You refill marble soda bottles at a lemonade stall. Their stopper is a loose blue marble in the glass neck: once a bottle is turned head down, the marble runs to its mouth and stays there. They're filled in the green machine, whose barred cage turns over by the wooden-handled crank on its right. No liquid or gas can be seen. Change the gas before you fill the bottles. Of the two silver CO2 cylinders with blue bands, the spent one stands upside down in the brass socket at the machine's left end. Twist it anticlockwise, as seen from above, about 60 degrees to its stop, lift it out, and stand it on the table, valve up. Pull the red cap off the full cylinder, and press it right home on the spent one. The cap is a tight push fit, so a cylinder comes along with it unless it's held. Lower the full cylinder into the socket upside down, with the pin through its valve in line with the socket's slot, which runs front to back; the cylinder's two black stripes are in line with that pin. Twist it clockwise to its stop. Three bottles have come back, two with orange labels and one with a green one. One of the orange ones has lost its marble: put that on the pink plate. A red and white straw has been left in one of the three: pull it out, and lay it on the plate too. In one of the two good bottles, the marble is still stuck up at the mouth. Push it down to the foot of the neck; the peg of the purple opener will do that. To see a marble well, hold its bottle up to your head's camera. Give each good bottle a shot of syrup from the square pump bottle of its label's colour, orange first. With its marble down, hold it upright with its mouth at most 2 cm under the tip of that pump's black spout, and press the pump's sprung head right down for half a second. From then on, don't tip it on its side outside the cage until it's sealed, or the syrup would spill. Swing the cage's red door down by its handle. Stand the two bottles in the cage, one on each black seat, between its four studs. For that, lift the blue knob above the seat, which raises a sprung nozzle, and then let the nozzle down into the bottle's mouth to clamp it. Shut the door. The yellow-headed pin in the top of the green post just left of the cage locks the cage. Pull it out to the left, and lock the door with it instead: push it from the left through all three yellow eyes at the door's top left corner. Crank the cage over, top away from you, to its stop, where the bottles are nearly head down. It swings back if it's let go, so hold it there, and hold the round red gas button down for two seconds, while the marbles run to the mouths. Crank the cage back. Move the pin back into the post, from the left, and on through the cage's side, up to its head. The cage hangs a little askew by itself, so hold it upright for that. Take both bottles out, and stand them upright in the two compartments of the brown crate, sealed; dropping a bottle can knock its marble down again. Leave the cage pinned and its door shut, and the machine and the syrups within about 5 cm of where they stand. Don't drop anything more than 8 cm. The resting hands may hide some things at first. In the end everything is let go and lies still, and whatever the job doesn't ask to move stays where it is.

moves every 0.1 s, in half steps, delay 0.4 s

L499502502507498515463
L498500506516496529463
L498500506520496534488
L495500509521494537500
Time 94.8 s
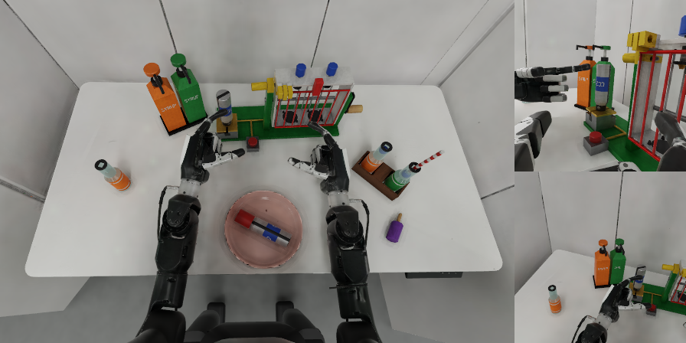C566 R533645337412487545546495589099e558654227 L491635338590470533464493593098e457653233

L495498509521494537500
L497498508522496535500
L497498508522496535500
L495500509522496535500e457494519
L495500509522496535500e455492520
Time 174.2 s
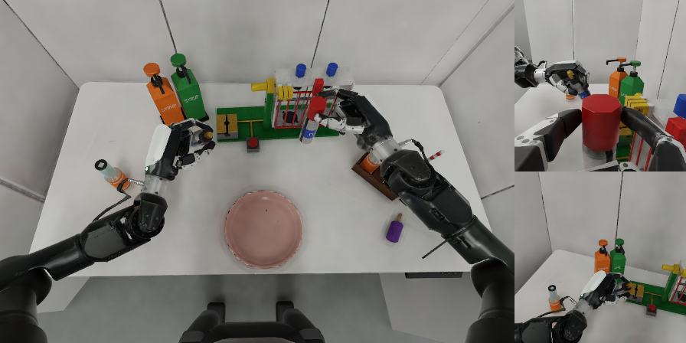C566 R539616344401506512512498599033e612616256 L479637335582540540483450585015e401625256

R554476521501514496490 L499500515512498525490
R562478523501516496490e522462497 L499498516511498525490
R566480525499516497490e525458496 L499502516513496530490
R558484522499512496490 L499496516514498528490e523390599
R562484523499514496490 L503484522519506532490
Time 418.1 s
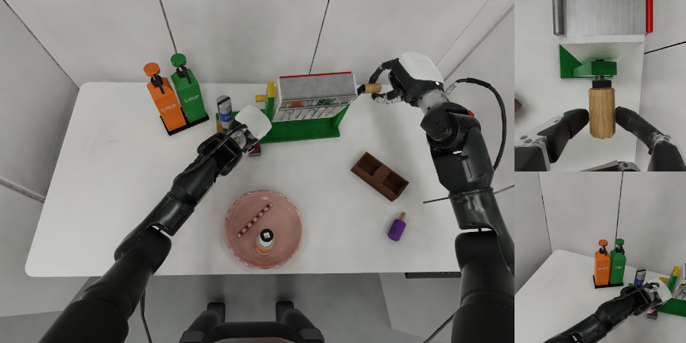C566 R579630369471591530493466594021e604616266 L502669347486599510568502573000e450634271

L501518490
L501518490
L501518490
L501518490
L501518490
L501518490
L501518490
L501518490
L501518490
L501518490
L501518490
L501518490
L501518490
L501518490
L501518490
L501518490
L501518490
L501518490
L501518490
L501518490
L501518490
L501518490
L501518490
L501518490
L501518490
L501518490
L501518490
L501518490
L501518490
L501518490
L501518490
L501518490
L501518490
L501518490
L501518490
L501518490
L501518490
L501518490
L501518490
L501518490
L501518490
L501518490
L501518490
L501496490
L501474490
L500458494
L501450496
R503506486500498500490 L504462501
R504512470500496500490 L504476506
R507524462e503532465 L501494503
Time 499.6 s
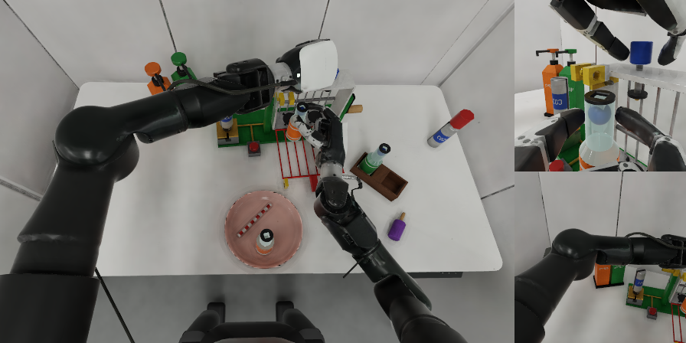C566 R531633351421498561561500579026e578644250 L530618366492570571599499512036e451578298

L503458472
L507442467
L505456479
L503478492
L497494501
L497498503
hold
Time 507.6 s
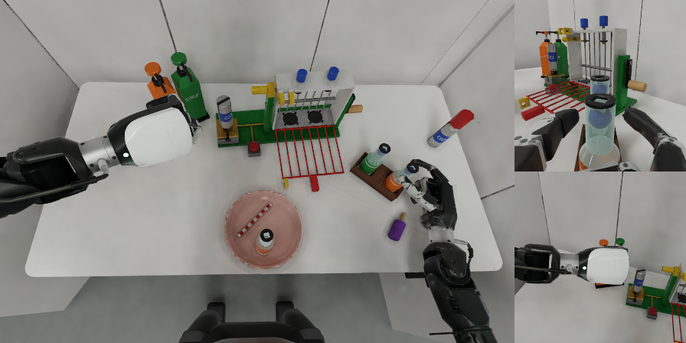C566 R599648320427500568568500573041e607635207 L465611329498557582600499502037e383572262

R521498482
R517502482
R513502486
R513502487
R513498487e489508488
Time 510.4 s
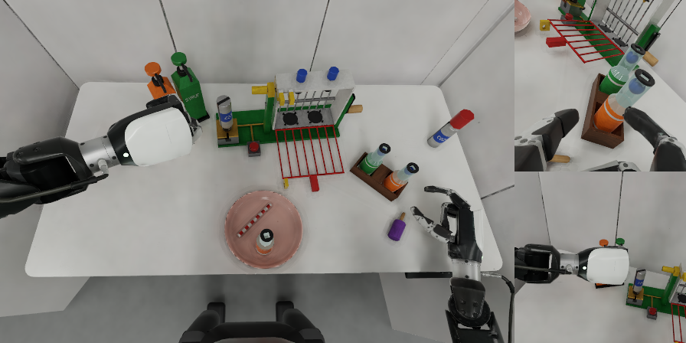C566 R603649302438540567551456574041e603634191 L465611329498557582600499502037e383572262

R463498498511490468500
R461498502512488466500e521488507
R461498503513488468500e530482512
R461500503512486466500
R462500506512486466500
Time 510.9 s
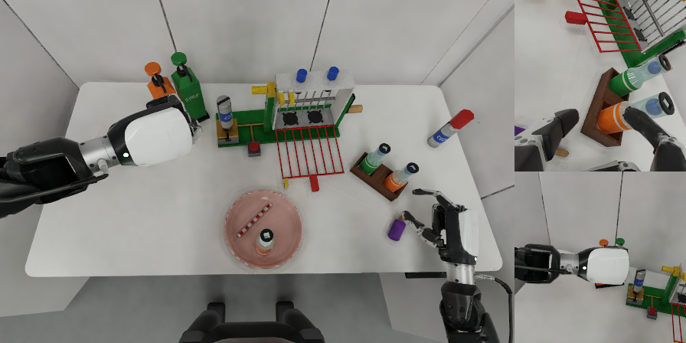C566 R597650300450555567528438573041e602634189 L465611329498557582600499502037e383572262

R463500509512486466500e528484522
R463498509514486467500e535480527
R461500508514484467500
R459502509513484468500
R461502510513486468500e521490531
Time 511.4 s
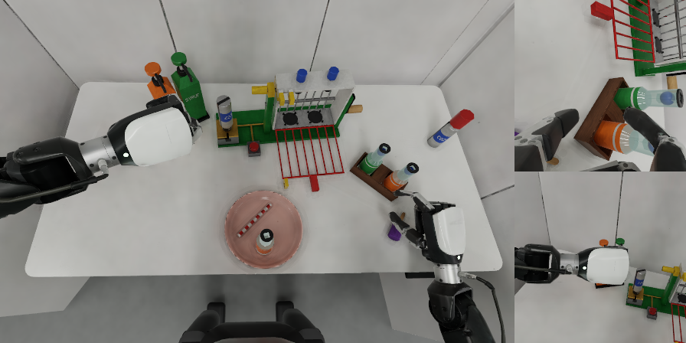C566 R589651301462563568500427568041e605632191 L465611329498557582600499502037e383572262

R463502510515486467500e526486534
R461502508516482465500
R461504510515482469500
R464504511515484469500
R464506511515484469500
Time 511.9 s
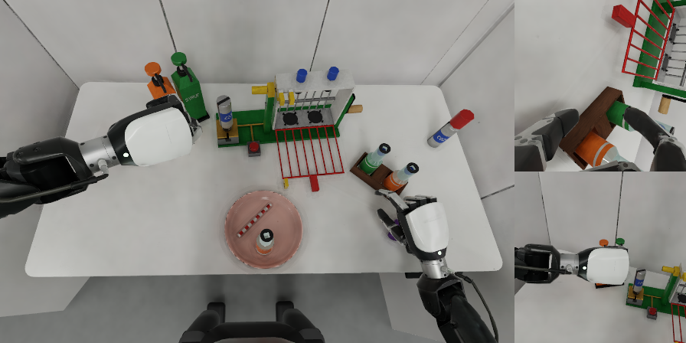C566 R580653302474566571470425559041e610630197 L465611329498557582600499502037e383572262

R464504511517484470500
R464504511517484468500
R464506511517484470500
R464506511517484470500
R465506509517484470500
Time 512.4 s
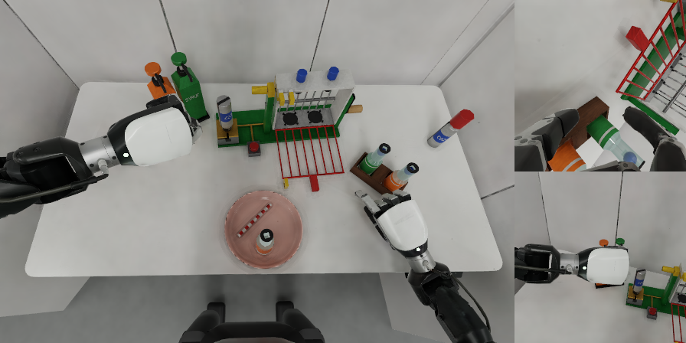C566 R571655304483563576441432544041e612629203 L465611329498557582600499502037e383572262

R465508509515484469500
R467508510515484469500
R466508512517482470500
R466508512517482470500
R467508510517482470500
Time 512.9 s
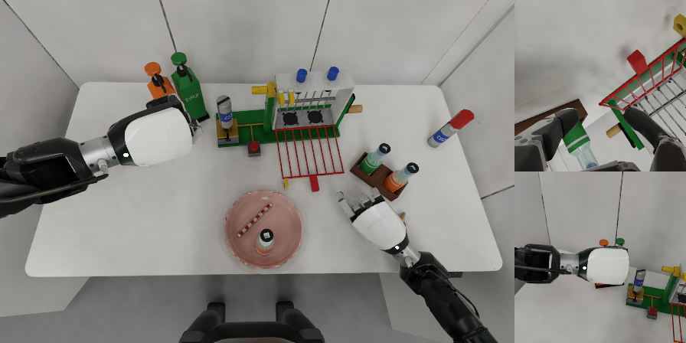C566 R562657306490555583419447526041e612630209 L465611329498557582600499502037e383572262

R469508510517482470500
R469510510519482470500
R469510510519482470500
R470512515516484472500e503494541
R468512519516482472500
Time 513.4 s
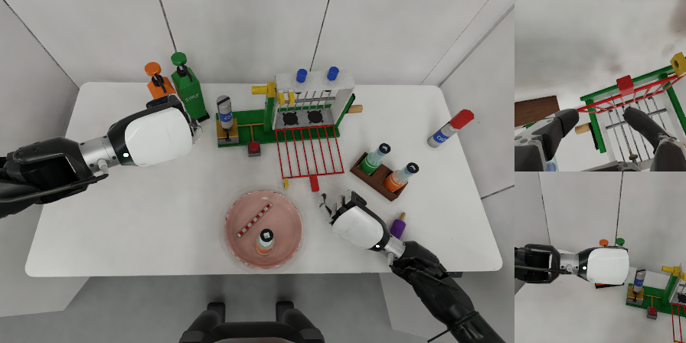C566 R554660307492546589405470507041e613631216 L465611329498557582600499502037e383572262

R478510526511488480500
R489508532504494493500
R494508530
R492508523
R492504512
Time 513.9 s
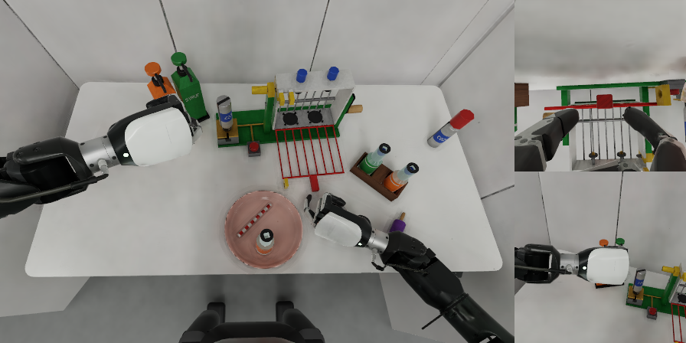C566 R547664310489535593401495490041e612630224 L465611329498557582600499502037e383572262

R493504508
R494504511
R494504513
R493502514
R492502512
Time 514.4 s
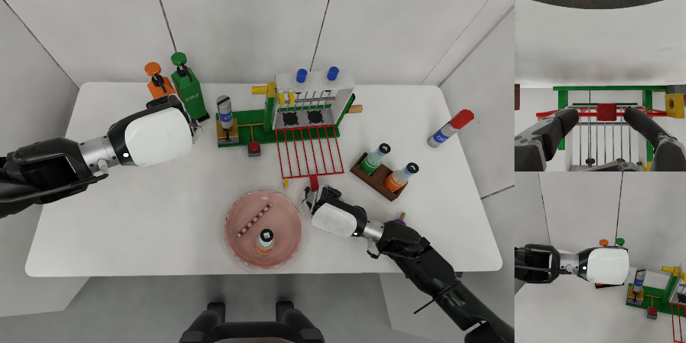C566 R547666316490534593400498490041e611631229 L465611329498557582600499502037e383572262

R494500506
R496500501
R496500499
R496500499
R494498498
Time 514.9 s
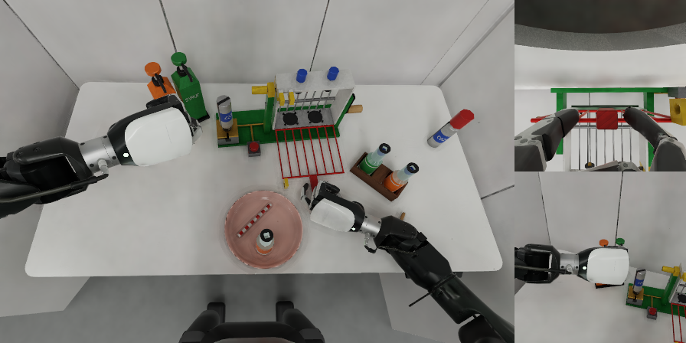C566 R546667319490534593400498490041e609632232 L465611329498557582600499502037e383572262

R494498498
R496500499
hold
hold
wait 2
R500500500501500498460
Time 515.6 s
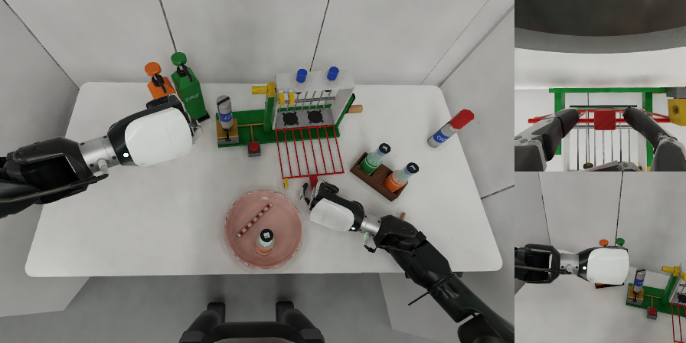C566 R546667319489534593401498490041e609632232 L465611329498557582600499502037e383572262

R500500500501500498460
R503500499500500500487
R503502499500500500487
R502500501500502500487
hold
hold
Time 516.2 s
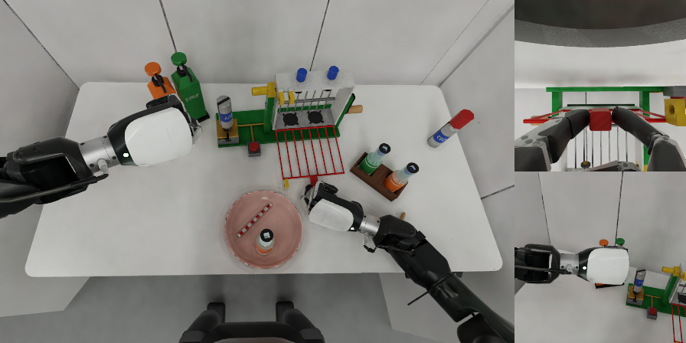C566 R545666318488534593401498488017e609632232 L465611329498557582600499502037e383572262

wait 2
R501488498
R501474496
R499454496
R499440496
R496412505
R495392515
R493382532506496500490
R493374546508496501490
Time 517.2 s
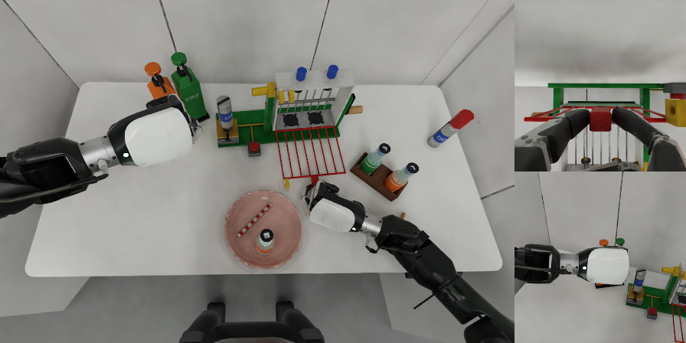C566 R545663317490535593401499489017e611630232 L465611329498557582600499502037e383572262

R490374566510498501490e524430578
R489374581512498502490e518424591
R487388593511498498490
R486398601509498499490
R487422599508500501490
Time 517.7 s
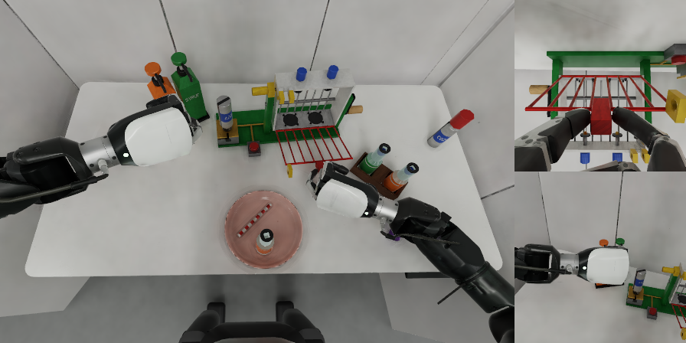C566 R545643322489539592401498489017e617621238 L465611329498557582600499502037e383572262

R488442591506500500490e479446580
R489458576e482442570
R490466566
R491474556
R492480548
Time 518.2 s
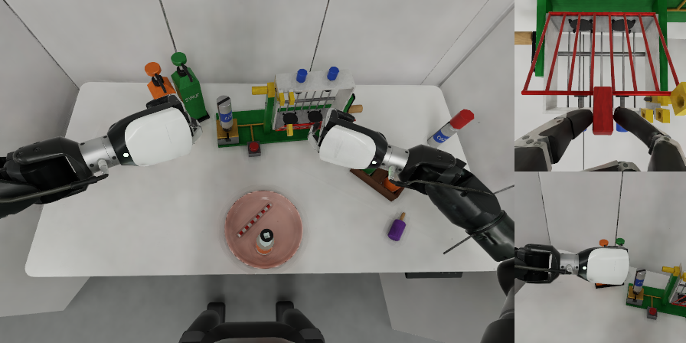C566 R543623341488535593401498488018e616609257 L465611329498557582600499502037e383572262

R494488530e491468526
R494490523e496466524
R494488523
R495490521
R496490518
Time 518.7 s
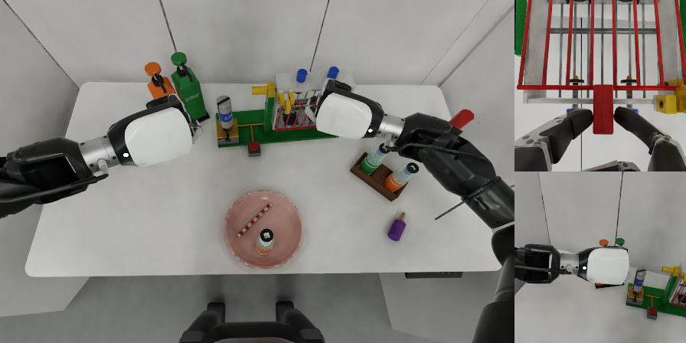C566 R541618354489535593401499488018e612601268 L465611329498557582600499502037e383572262

R495492515
R496494518e492478516
R496494518e492476518
R496492518
R496494511
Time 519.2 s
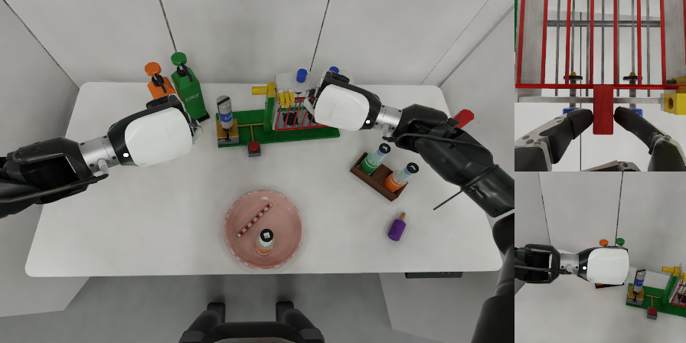C566 R541618358489534593401499489018e611597272 L465611329498557582600499502038e383572262

R497494509
R495494509
R495494509
R495494509
R495494509
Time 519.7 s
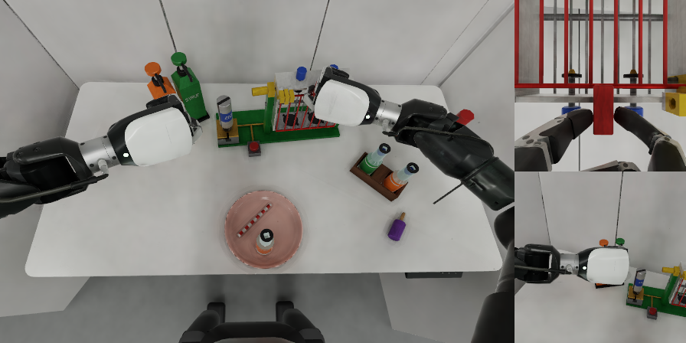C566 R541617360488534593401499487017e610595274 L465611329498557582600499502038e383572262

R496494507
R495494509
R495494509
R495494509
R495494509
R496494507
R495494509
R495494509502502501522
R495494509502502501522
R497494509501502503515
R497494501501498503505
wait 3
R499494485
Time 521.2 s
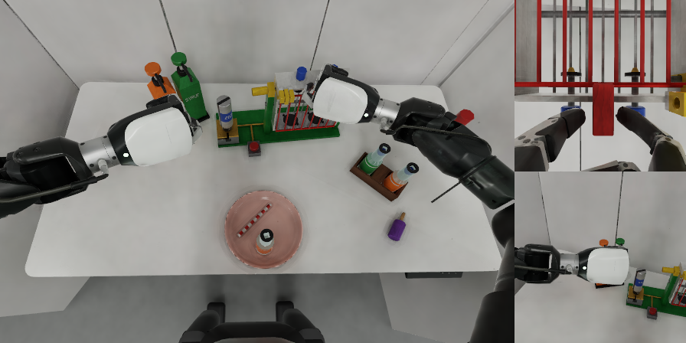C566 R541617362489534594401499489028e609595274 L465611329498557582600499502038e383572262

R501490473
R504486459
R512488458
R511490468e526478479
R509492474e522476484
R508496475
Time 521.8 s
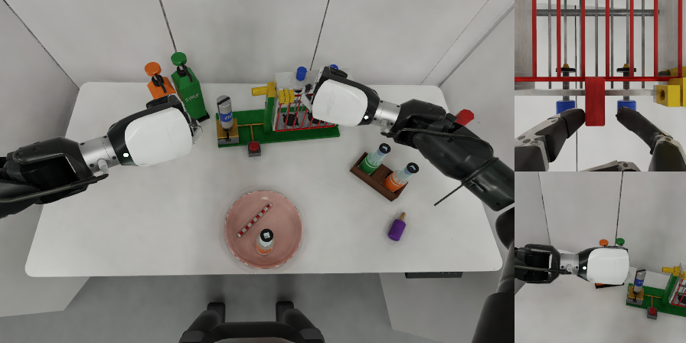C566 R539615357487533593401498487028e611594273 L465611329498557582600499502038e383572262

R507494475
R505494479
R506498483
R506498483
R506498483
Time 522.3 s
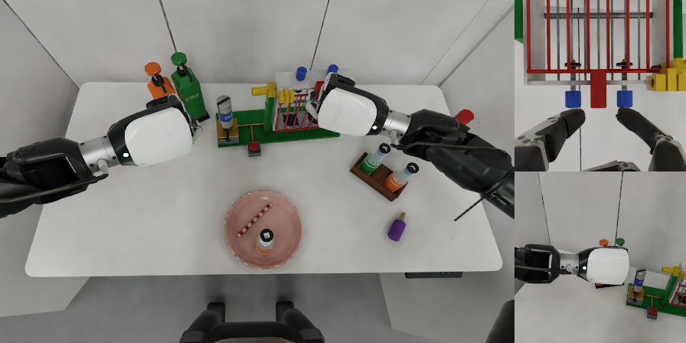C566 R540612351487532594401498487028e616590268 L465611329498557582600499502038e383572262

R508498484
R506500489
R506500496
R504500499
R504502499
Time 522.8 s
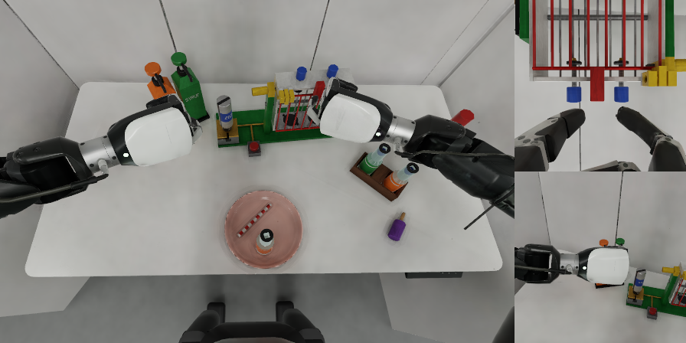C566 R541611347487533594401498487028e618589266 L465611329498557582600499502038e383572262

R504502499
hold
hold
hold
hold
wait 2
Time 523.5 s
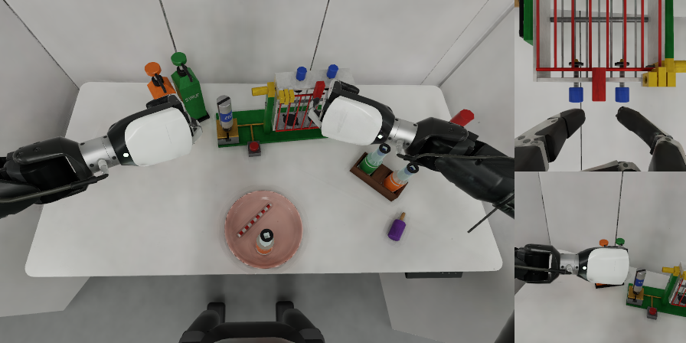C566 R541611346487533593401498487028e619589265 L465611329498557582600499502038e383572262

hold
hold
hold
hold
hold
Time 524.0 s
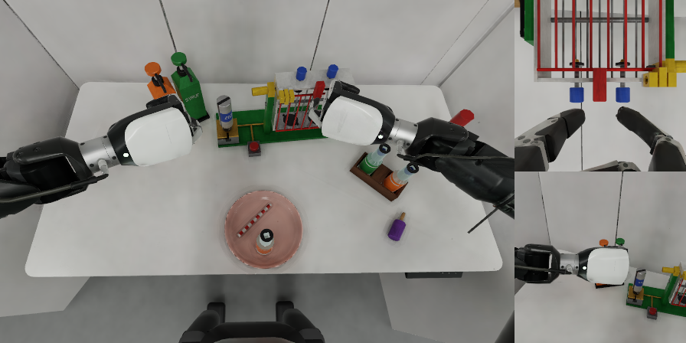C566 R541611346488533593401498488028e619589265 L465611329498557582600499502038e383572262

hold
hold
hold
hold
hold
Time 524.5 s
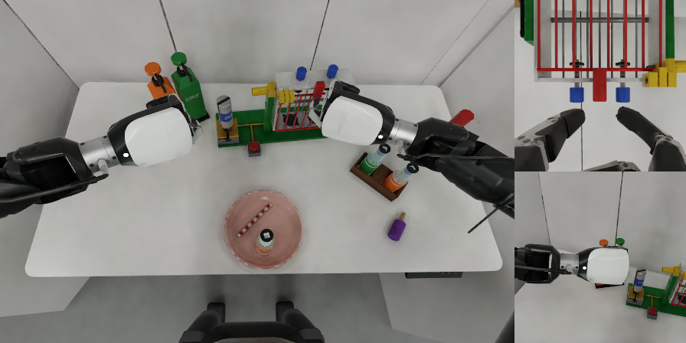C566 R541611346488533593401498488028e619589265 L465611329498557582600499502038e383572262

done
